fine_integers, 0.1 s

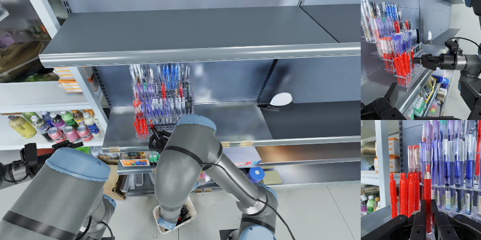R 479 47 799, 86 50 11, 50 -87 0, 9. L 326 290 884, 41 -89 -18, -91 -42 0, 88. Camera -44 -58 1525, 62 -3 -78, -5 -100 -1
47925,4708,79927,-18061,-4855,-20249,862,32636,28992,88396,16790,-10769,13986,8754

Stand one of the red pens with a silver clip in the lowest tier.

47923,4703,79088,-18070,-4868,-20244,0,32643,28991,88409,16782,-10754,14003,8759
